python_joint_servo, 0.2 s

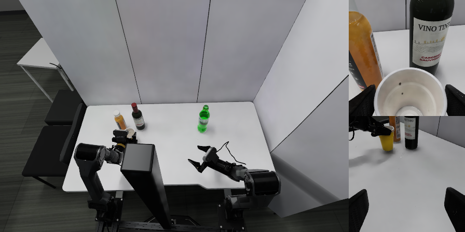R joints 6 83 -9 -58 -59 18, 233 -127 165, 55 78 -31, 82 -58 -1, 83. L joints -9 106 -26 -1 -51 0, 397 254 100, 89 -11 -44, -12 -99 -1, 72. Camera -171 -41 1096, 57 2 -82, 0 -100 -2
right.servo_j([0.113, 1.456, -0.153, -1.006, -1.036, 0.311])
right.gripper.move(0.083)
left.servo_j([-0.158, 1.849, -0.460, -0.021, -0.889, 0.006])
left.gripper.move(0.072)

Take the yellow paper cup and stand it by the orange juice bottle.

right.gripper.move(0.084)
left.servo_j([-0.162, 1.872, -0.460, -0.030, -0.914, 0.006])
left.gripper.move(0.069)
